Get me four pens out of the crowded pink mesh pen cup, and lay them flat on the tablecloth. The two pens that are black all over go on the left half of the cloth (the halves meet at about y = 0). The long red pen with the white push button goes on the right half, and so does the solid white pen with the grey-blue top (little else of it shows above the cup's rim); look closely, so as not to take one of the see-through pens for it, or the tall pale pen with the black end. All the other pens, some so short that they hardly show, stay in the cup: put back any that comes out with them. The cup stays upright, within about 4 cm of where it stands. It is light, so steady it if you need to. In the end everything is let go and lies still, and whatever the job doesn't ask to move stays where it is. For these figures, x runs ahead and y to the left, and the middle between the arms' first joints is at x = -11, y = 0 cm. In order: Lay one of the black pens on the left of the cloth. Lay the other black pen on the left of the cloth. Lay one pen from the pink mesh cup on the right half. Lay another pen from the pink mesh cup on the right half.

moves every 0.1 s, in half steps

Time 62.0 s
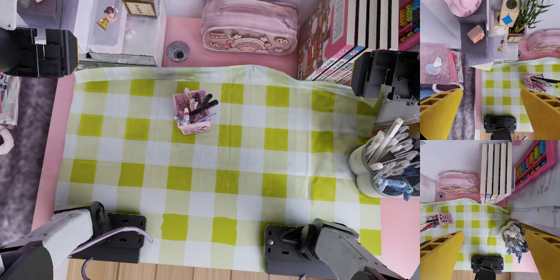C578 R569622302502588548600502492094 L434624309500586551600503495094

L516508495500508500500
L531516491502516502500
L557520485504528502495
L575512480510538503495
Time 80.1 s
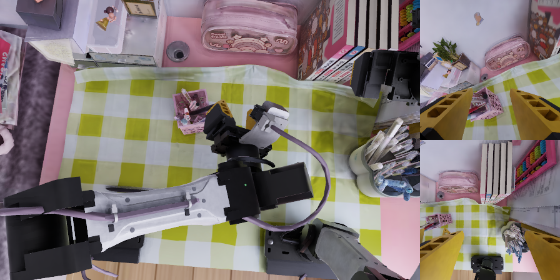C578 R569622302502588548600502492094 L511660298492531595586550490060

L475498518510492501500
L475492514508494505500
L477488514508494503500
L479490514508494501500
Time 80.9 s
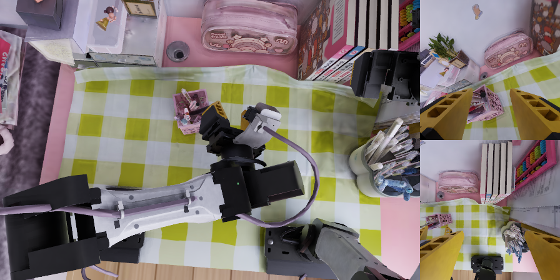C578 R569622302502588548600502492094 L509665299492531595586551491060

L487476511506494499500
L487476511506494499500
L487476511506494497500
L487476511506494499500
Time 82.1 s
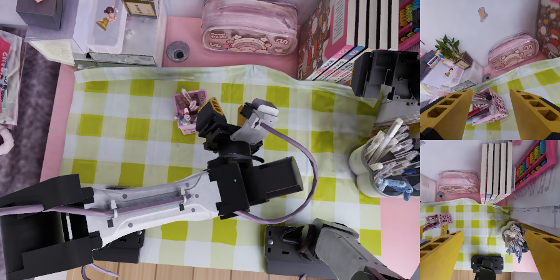C578 R569622302502588548600502492094 L507662300490528595586551494060

hold
hold
hold
hold
hold
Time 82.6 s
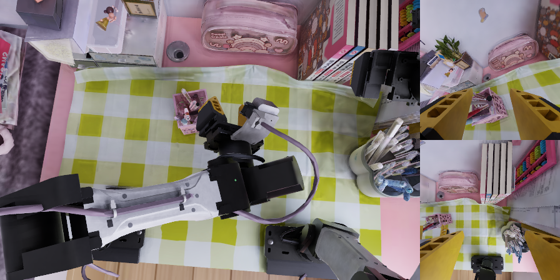C578 R569622302502588548600502492094 L508662300490528595586551494060

L492516501498498502467
L486528501498494504467
L482538502497492506484
L484540501499492506500
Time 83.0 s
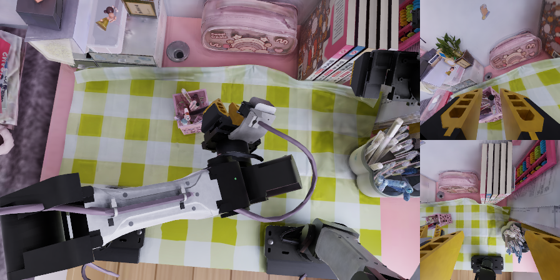C578 R569622302502588548600502492094 L506663301487529595586551496027

L488542503498494504500
L488540503
L486540503500496502500
L484546501
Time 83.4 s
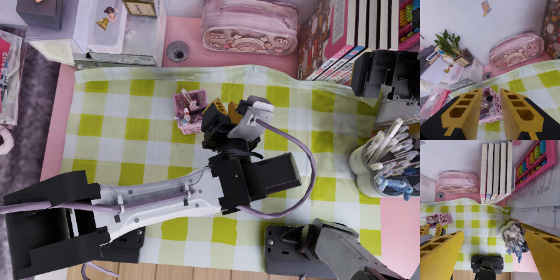C578 R569622302502588548600502492094 L506664302486529595587549498027

L478546500499498506500
L476546500499500506500
L476540500499500508500
L480532498497500510500
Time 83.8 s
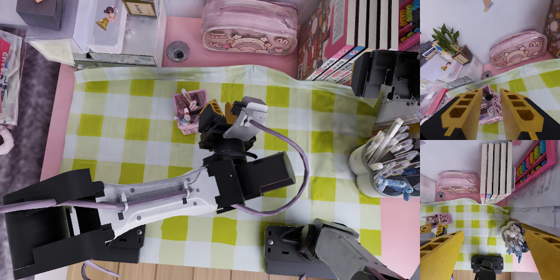C578 R569622302502588548600502492094 L504668302486528595588547499027

L484524497497500510500
L488524495497500508500
L488524495497500508500
L488522495497500508500
L488522495497502508500
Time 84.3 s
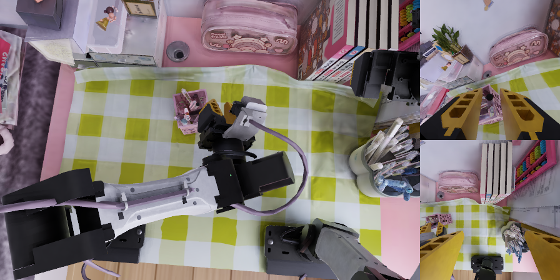C578 R569622302502588548600502492094 L504668303486528595588547499027

L490522497499502508500
L494516497
L500508500
L500506500
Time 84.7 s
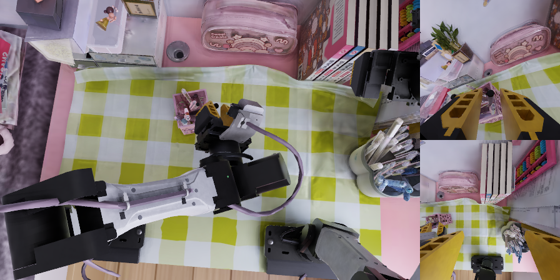C578 R569622302502588548600502492094 L502670302485528595587550499027

L500504500
L500504500
hold
hold
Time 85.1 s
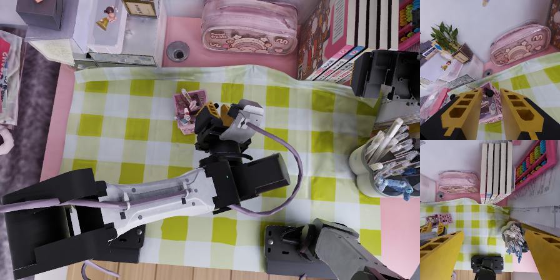C578 R569622302502588548600502492094 L502670302485528595586550498027

hold
hold
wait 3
L500500500500498498479
L500500500500498498479
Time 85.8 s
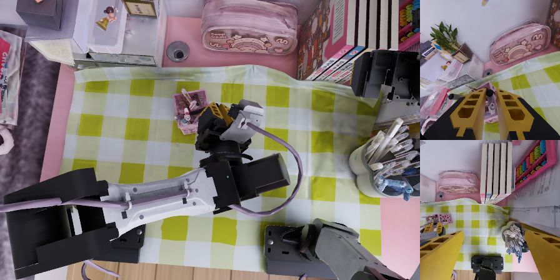C578 R569622302502588548600502492094 L502670302485528595586551498012

L500500500500500498492
hold
hold
hold
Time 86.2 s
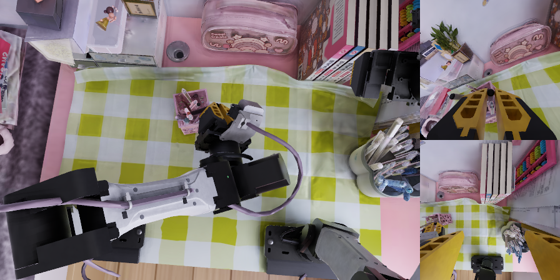C578 R569622302502588548600502492094 L502670302485528595586551499010

L520478494500502496491
L537456491499504494491
L547444492501504492491
L553442491501504492491
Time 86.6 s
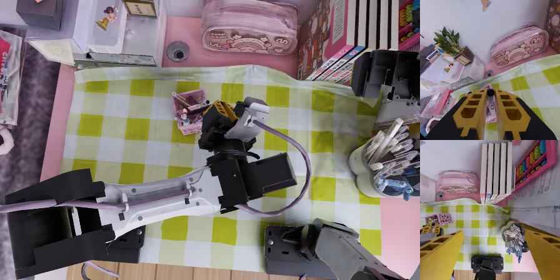C578 R569622302502588548600502492094 L505666302485529594585552498010

L549438492501502494491
L549430492503502492491
L551420492503502488491
L549418490505502488491
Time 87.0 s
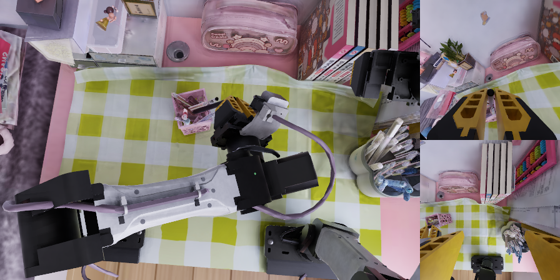C578 R569622302502588548600502492094 L510656301485530594585553497010

L546418494505500490491
L540422499505498490491
L530430499505498490491
L520440498505498490491
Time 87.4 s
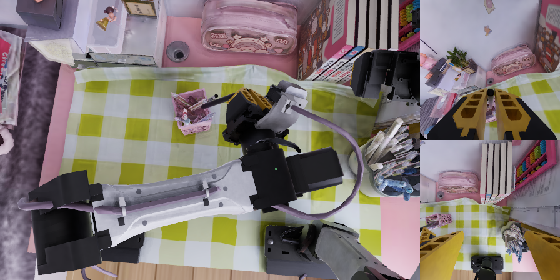C578 R569622302502588548600502492094 L514647301484530594585553498010

L514458497505498492491
L514472497505500494491
L514482497505500494491
L512482495504502496491
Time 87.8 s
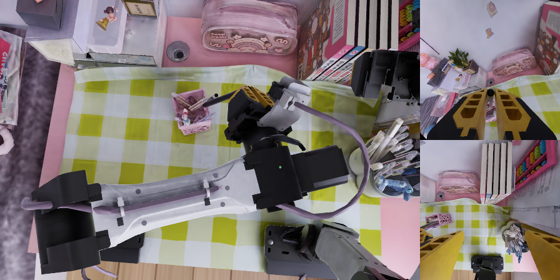C578 R569622302502588548600502492094 L515644301483530594586551499010

L512480495504502496491
L512480495504502496491
L510484497
L506492497
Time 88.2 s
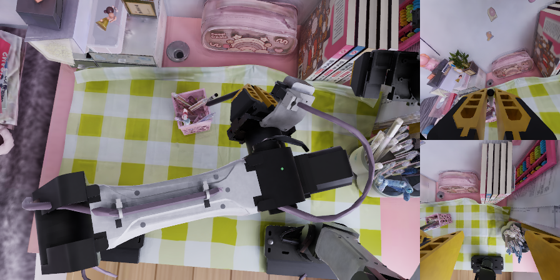C578 R569622302502588548600502492094 L516642301484529594587550499010

L502496498
hold
hold
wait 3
L491484485492500501491
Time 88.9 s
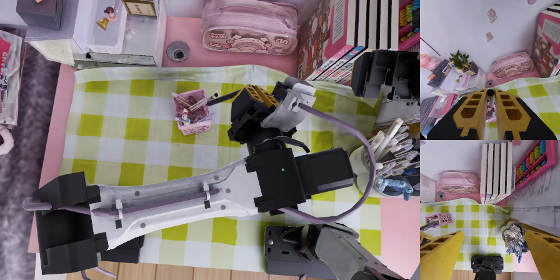C578 R569622302502588548600502492094 L516642301485529595587550499010

L483468467482502500491
L468476453471502492491
L455496444463500485491
L452506452464500483491
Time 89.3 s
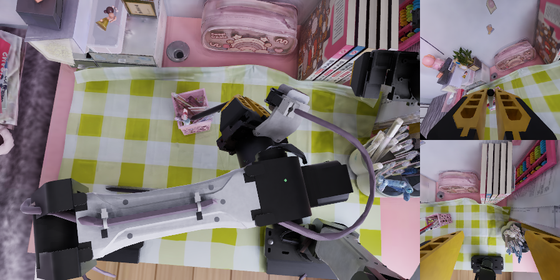C578 R569622302502588548600502492094 L511638294483537591582557492010

L442514457464498481491
L428530460461500487491
L424544460459500495491
L423554467458502498491
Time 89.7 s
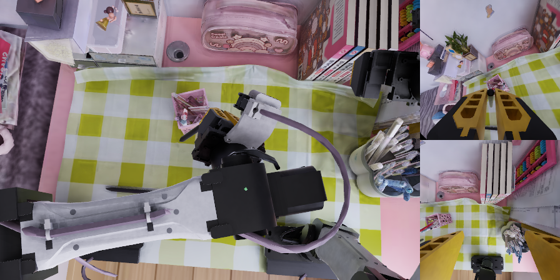C578 R569622302502588548600502492094 L502640287487554583587547484010

L419562473456502500491
L418566477456504502491
L422568483456504500491
L424572484454506500491
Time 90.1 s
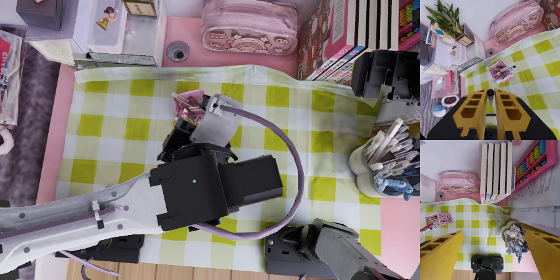C578 R569622302502588548600502492094 L490648285486568572587543476010

L430570484456508502491
L432570484454510502491
L433572486454510502491
L439568485456512500491
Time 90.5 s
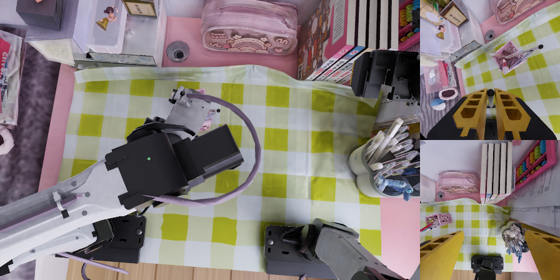C578 R569622302502588548600502492094 L478656285485580558587539469010

L439566485454514500491
L439566485452514498491
L448560484457516496491
L451562486455518494491
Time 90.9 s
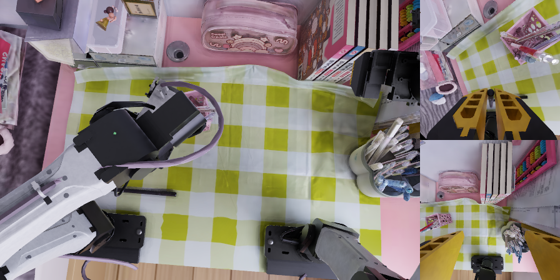C578 R569622302502588548600502492094 L467663285483590540587533463010

L449564490455518492491
L457558490459516493491
L461562491457520492491
L460568497455518490491
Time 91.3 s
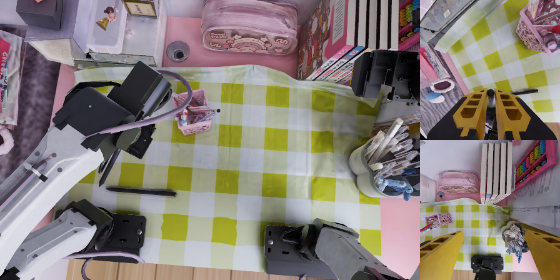C578 R569622302502588548600502492094 L457670287484596523587525457010

L464566497459516491491
L468568499459518489491
L468572503457516488491
L472566502463514487491
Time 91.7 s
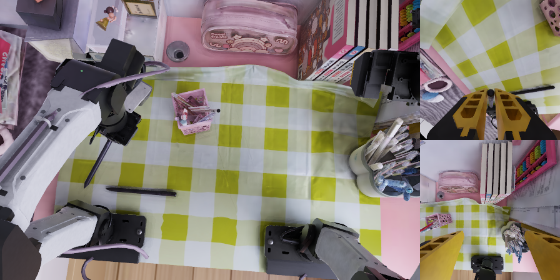C578 R569622302502588548600502492094 L449679289483599502586516451010

L486566499469514487491
L498562500475512484491
L502550496479508486491
L507546493487506487491
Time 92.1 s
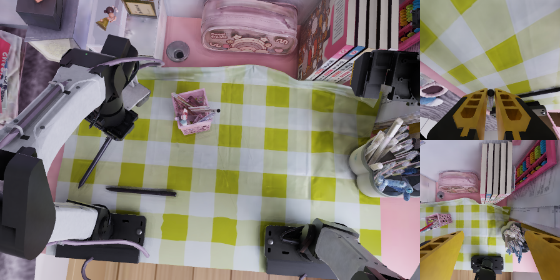C578 R569622302502588548600502492094 L446687291484598489584508446010

L512540497495504486491
L511542491495502488491
L508540481491500489491
L508536479493500489491
